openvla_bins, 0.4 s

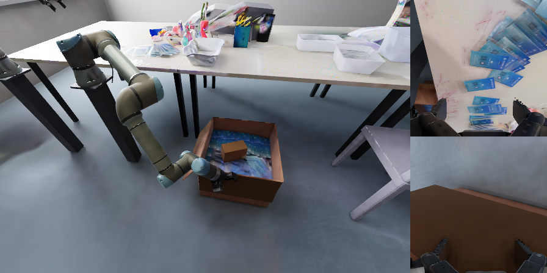R 141 265 968, 55 43 72, -84 33 44, 87. L -965 -854 1096, 59 62 52, 14 -71 69, 87. Camera 450, -2 -69 -72

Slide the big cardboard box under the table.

129 124 130 128 128 128 255 128 128 128 128 128 128 254
